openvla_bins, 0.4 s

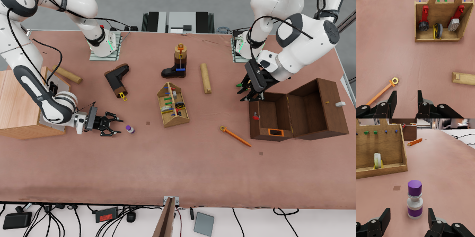R -332 48 908, 90 20 40, -7 95 -31, 63. L 295 -105 724, -36 38 85, -22 -92 32, 36. Camera 936, 0 -32 -95

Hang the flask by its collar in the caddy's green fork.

128 128 129 128 128 128 185 128 128 128 128 128 128 102
